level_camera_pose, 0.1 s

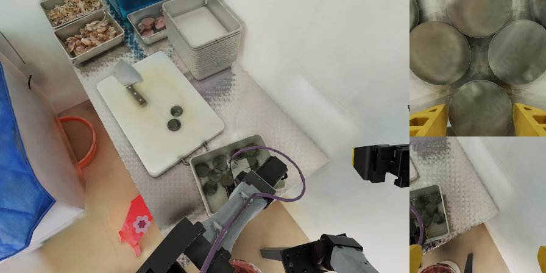R 336 392 163, -1 76 65, 100 -5 7, 93. L 118 727 162, 1 97 24, 96 -7 27, 50. Camera 750, 0 90 44, 100 0 0
R584598291499576565600495507093 L530682290501597524596493527050

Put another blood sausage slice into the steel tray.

R584598291500576565600495507093 L529687289497598519596498527045
